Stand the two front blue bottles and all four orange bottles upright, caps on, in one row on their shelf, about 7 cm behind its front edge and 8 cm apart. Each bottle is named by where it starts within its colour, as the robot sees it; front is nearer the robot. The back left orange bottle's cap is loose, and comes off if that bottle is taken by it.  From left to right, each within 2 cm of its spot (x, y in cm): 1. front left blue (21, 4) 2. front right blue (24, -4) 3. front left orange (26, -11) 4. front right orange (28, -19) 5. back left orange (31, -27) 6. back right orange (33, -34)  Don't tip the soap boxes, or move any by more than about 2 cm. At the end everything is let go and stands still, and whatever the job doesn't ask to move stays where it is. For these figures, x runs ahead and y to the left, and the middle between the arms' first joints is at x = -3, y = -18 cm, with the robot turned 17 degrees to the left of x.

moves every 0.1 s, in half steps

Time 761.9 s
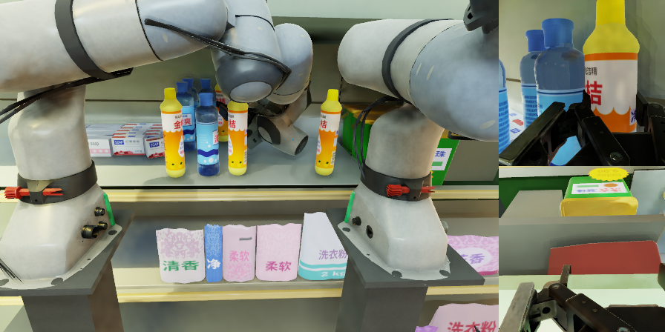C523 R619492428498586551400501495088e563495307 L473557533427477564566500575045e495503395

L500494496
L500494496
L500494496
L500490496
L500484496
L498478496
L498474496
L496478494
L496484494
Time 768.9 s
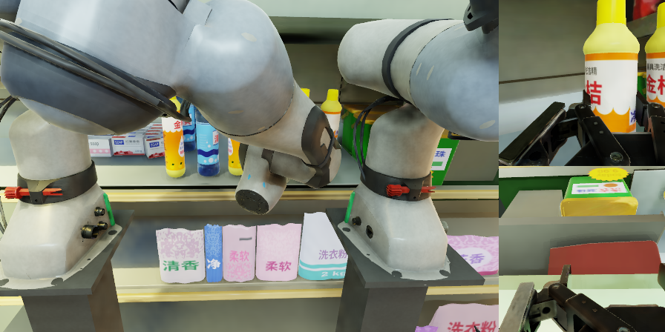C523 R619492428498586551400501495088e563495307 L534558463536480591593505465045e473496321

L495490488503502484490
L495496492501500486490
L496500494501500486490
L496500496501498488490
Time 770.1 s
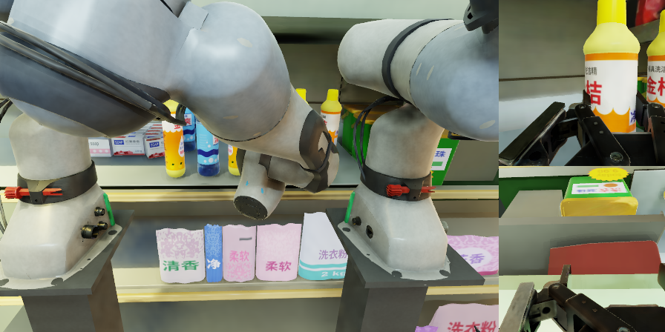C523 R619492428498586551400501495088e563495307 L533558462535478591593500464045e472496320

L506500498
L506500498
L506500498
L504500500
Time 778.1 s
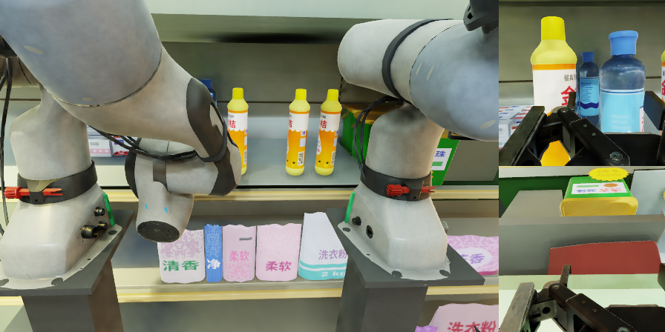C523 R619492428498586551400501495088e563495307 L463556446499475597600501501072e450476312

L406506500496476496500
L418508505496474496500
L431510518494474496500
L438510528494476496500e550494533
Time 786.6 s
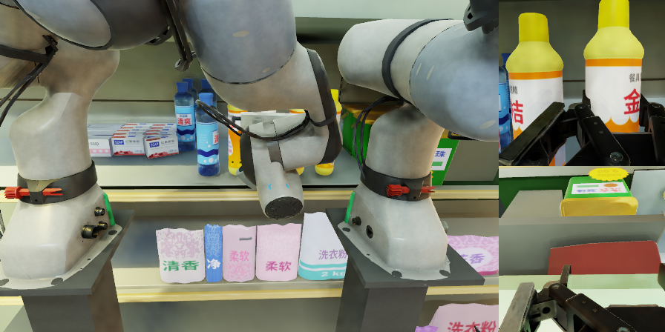C523 R619492428498586551400501495088e563495307 L510554462492478597600501508046e473481327

L521530513502506498490
L521528513500506496490
L519528511500506496490
L519526511500506496490
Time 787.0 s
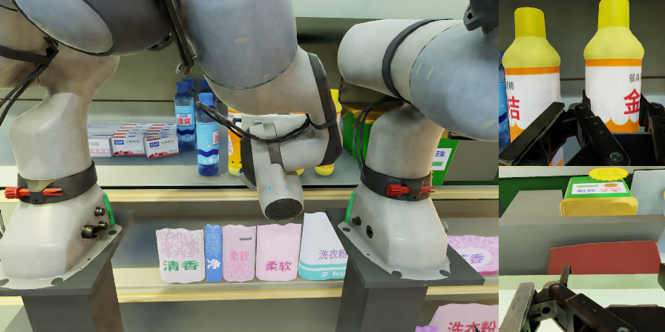C523 R619492428498586551400501495088e563495307 L511556462493478597600501507046e474482327

L517522511502504496490
L511516511
L506514506
L502514502
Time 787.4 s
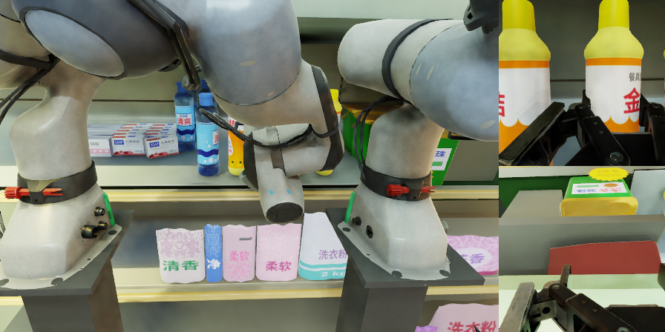C523 R619492428498586551400501495088e563495307 L513556464495475597600500505046e475486327

L500514498
L498514494
L498514494494500500490
L498514494494500500490
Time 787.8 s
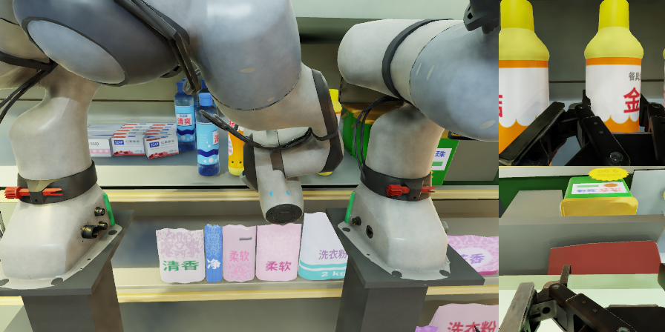C523 R619492428498586551400501495088e563495307 L513556464495475597600500505046e476487327

L495512492494500500522
L493510492494500500522
L492510471494500500522
L491508453494498500516
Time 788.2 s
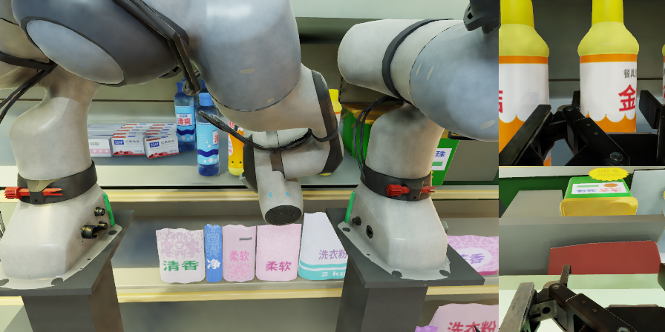C523 R619492428498586551400501495088e563495307 L513558463496475597600500504066e475487326

L482498433498498500500
L473488416
L451476415502494498500
L429470421502492500500
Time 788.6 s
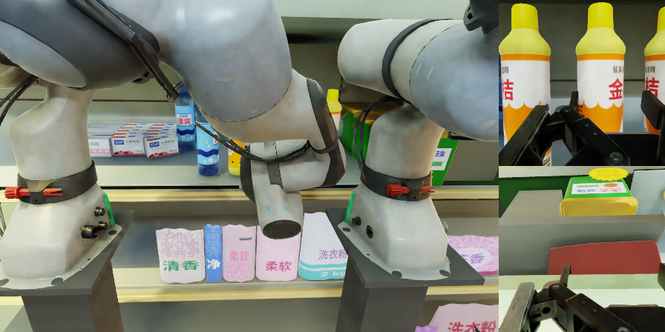C523 R619492428498586551400501495088e563495307 L514558456498473596600499501068e472488322

L400464436502490502500
L381460448500490502500e430432470
L376462458500490500500e433432476
L370462464500490500500
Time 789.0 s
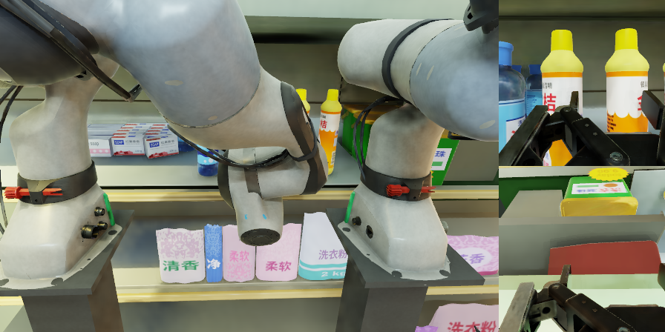C523 R619492428498586551400501495088e563495307 L504553449499467594600500501068e464486316

L368462468500490500500
L366464470500490500500
L385474473496490500500
L385476477496488500500
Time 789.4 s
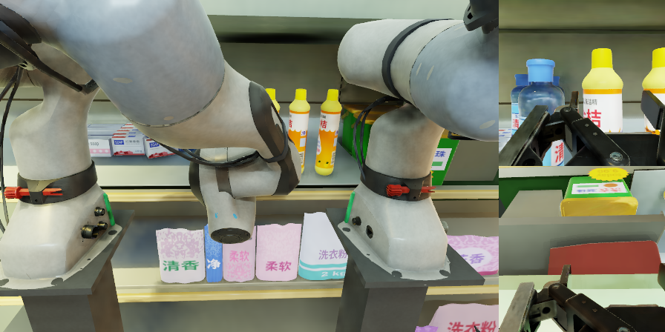C523 R619492428498586551400501495088e563495307 L492549447498463593600500501068e458484313

L381474481498488500500
L371472482500486500500e452438499
L387478483498488502500
L387476487500488502500
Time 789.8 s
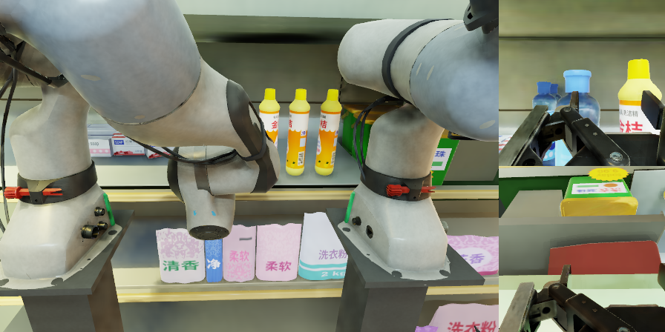C523 R619492428498586551400501495088e563495307 L479545447495459591600499504068e455482311

L382476491500488502500
L372474496502486502500
L390478495500488502500
L392478503502486502500
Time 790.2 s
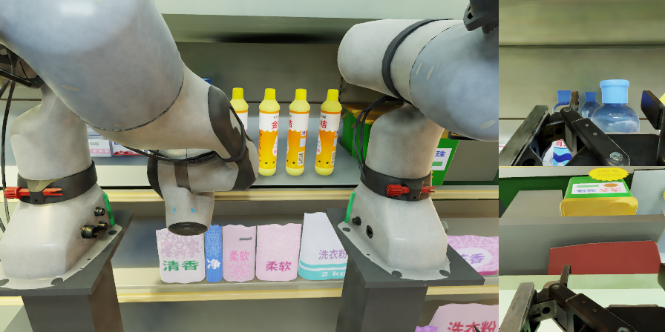C523 R619492428498586551400501495088e563495307 L467542449493456589600499507068e453483310

L391478513502486502500
L384476521504484502500
L383480537504486502500
L389484551504488502500
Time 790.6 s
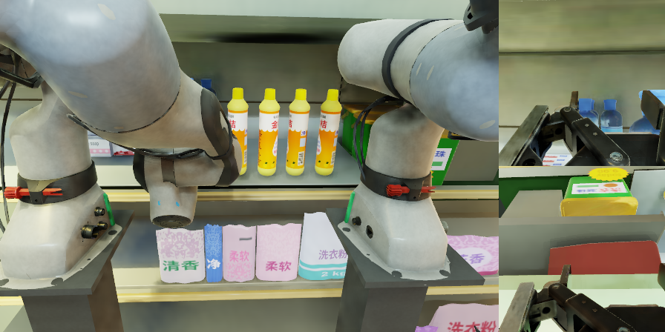C523 R619492428498586551400501495088e563495307 L457539452490453588599498511068e454483311

L405488552504490502500e545546513
L422490567504496504500e553572513
L435492578504502506500
L441494582501504508500
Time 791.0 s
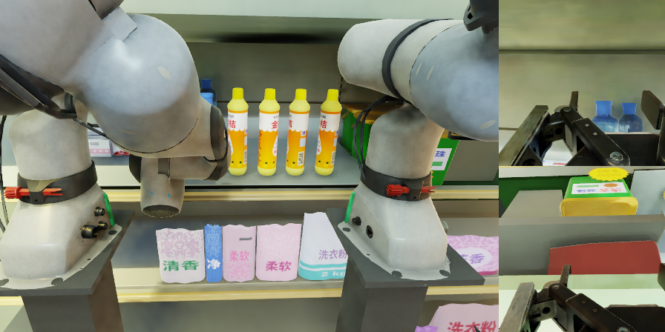C523 R619492428498586551400501495088e563495307 L446538462487451586599496512068e463494313

L450494589500508508500
L462494592498512508500
L473496586496516506500
L482494565498512506500e540578537
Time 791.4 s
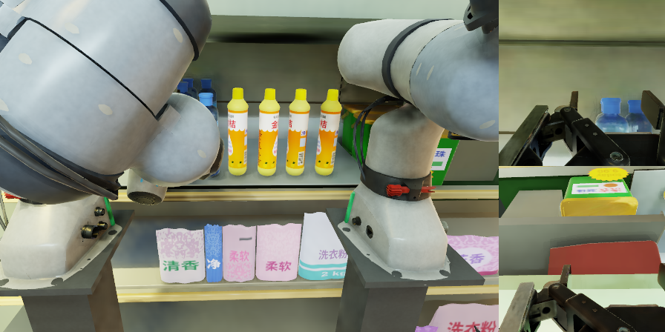C523 R619492428498586551400501495088e563495307 L441538475495452587600498505068e470511317

L489496555496512504500e541554543
L491500548494510504500
L489504541490508501500
L490500535492506500500e541496545
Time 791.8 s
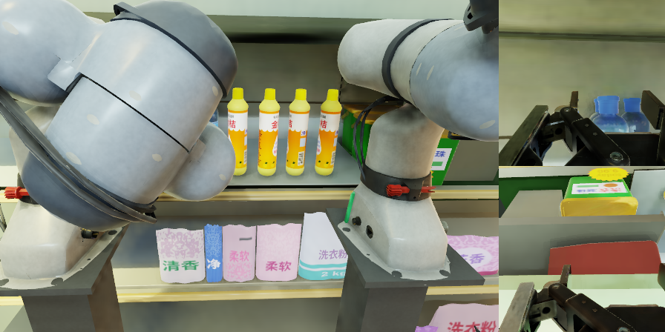C523 R619492428498586551400501495088e563495307 L442538483502453588600499497068e475520323

L490498527492506500500e541484545
L489498517
L489496513496502500500
L493496510496504502500e534458538
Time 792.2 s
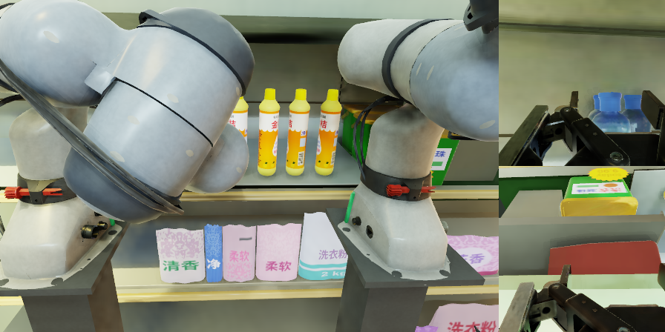C523 R619492428498586551400501495088e563495307 L441539487505455589600499494068e479521328

L497494510494506502500e536456538
L493494512494506500500
L489496509494502498500
L492496501e526448530
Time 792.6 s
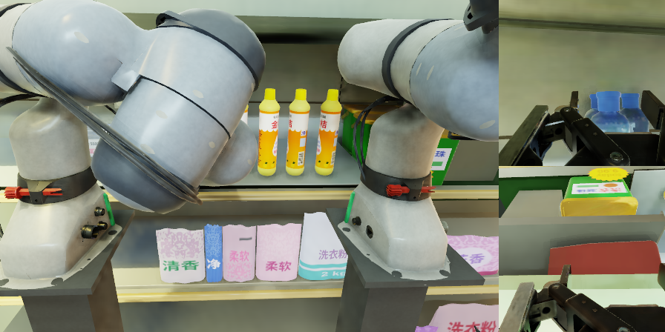C523 R619492428498586551400501495088e563495307 L441539489509456589599500490068e483521333

L494496496e519448519
L495496492
L493496490494498498500
L493496488494498498500
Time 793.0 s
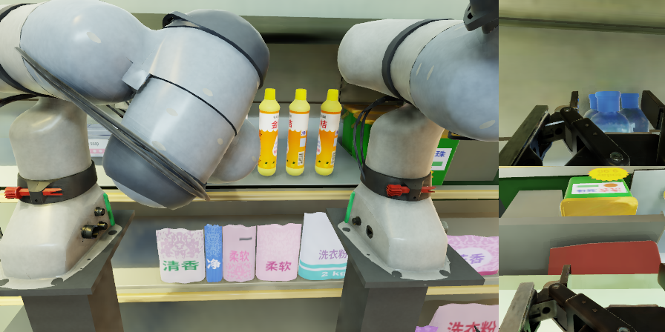C523 R619492428498586551400501495088e563495307 L442539490510456589599501489068e484520335

L493496488494498498500
L489496485494496496500
L489498485494496496500
L493504486494496496500
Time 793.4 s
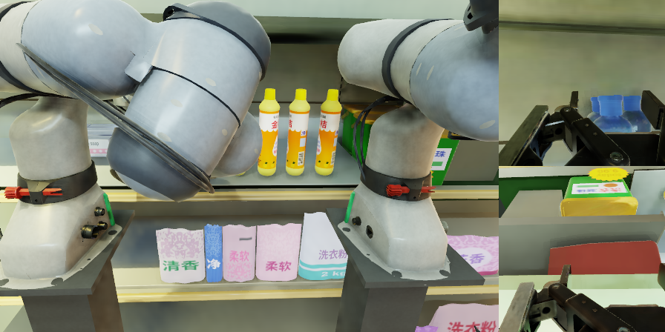C523 R619492428498586551400501495088e563495307 L441537490510456589599501490068e485518335

L499508488494498496500
L502508492
L504506496
L504502498
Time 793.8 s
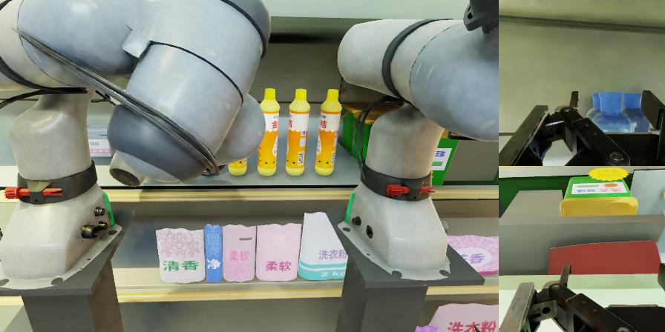C523 R619492428498586551400501495088e563495307 L440539488508458591600498490068e485513335

L504500502
L504498502
L504498502
L504498502
L504498502
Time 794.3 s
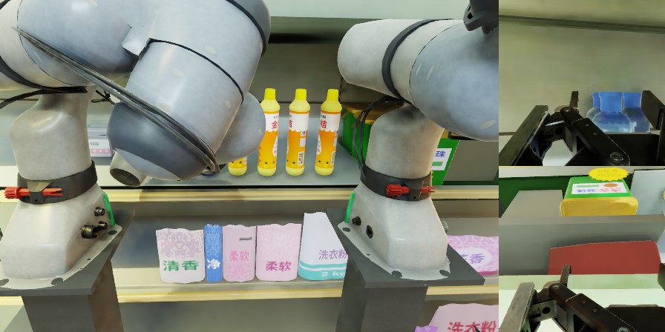C523 R619492428498586551400501495088e563495307 L440539488508459591600499491068e485513335

L504500502
L505500514500506502500
L508500529496512502500
L513502551492524501500e528540558
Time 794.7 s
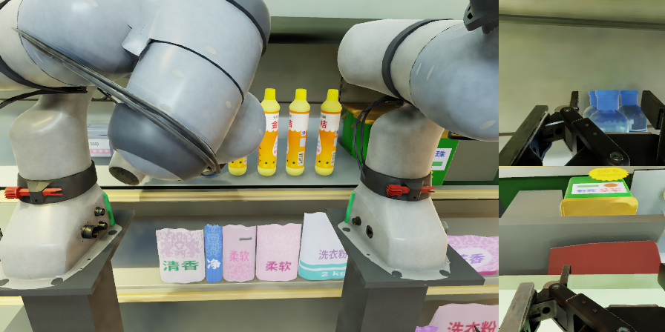C523 R619492428498586551400501495088e563495307 L442539490512461591599501488068e486513337

L511502573488532499500e541556589
L506504589488532499500
L502508592490528497500
L507510579492522498500e533550606
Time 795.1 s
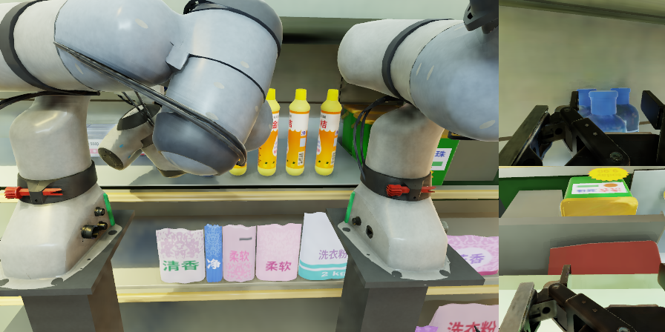C523 R619492428498586551400501495088e563495307 L444538499525466591596501473068e491516348

L516512569494518500500e528528594
L514512557494514498500
L513510549496510496500
L513508541496508496500e516478565
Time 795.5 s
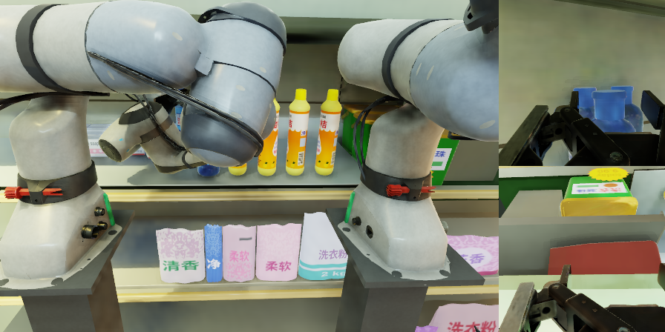C523 R619492428498586551400501495088e563495307 L446539506531468590595502468068e495517359

L514510535496506496500e514468563
L506508526496504494500
L499508518497500492500
L499508510497500492500e508462533
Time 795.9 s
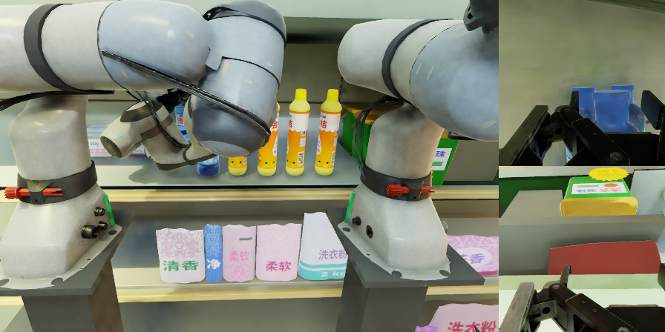C523 R619492428498586551400501495088e563495307 L447539510534469589594503466068e496516365

L502508506497500492500e506466524
L502506504496500494500
L500506504498498494500
L500504504498498494500
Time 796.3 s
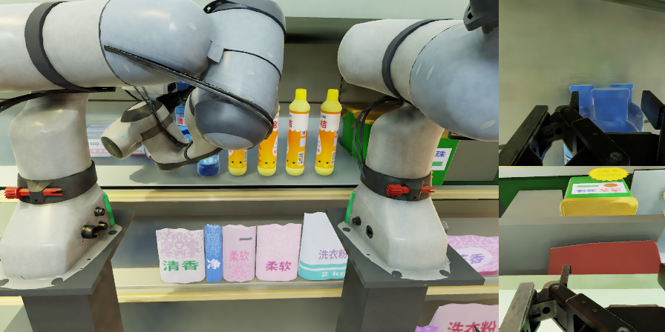C523 R619492428498586551400501495088e563495307 L448539510533469589594501465068e496514366

L500502504500498496460
L500502504500500498460
L500500502500500500460
L500500502500500502460
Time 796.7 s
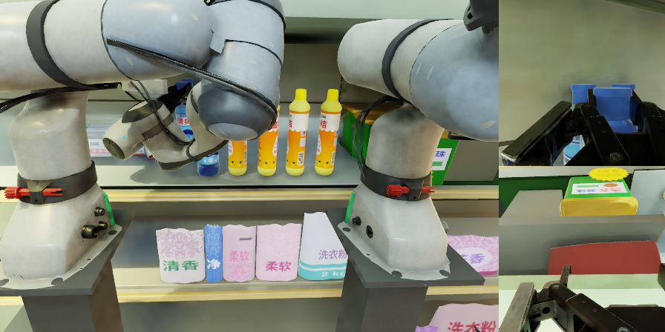C523 R619492428498586551400501495088e563495307 L447540510532469589594498466035e497511368

L502500500500500502464
L502500500500500502466
L502500500500500502466
L502500500500500502466
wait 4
L500496500
L500492500
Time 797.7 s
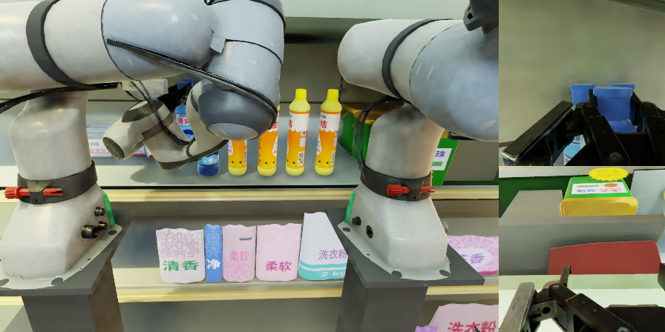C523 R619492428498586551400501495088e563495307 L448540511533469589594499466034e497511368

L500486498e501474508
L498480498e501466508
L496480496
L492480494
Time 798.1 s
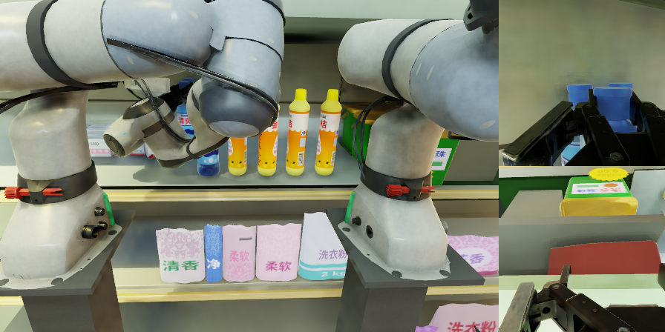C523 R619492428498586551400501495088e563495307 L449540511534471589594501465034e497510368

L488480493
L488480493
L488480493
L492482494
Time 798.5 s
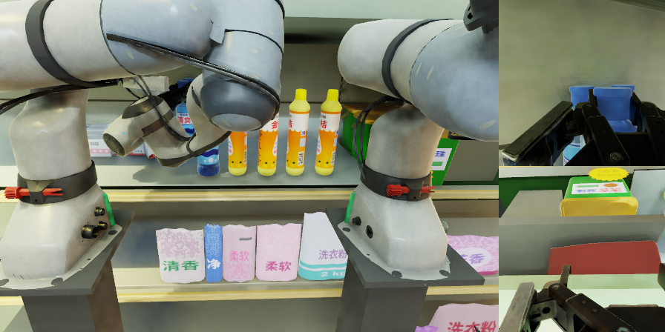C523 R619492428498586551400501495088e563495307 L448538511533470590594500466034e497508369

L496486496
L498492498
L500496500
hold
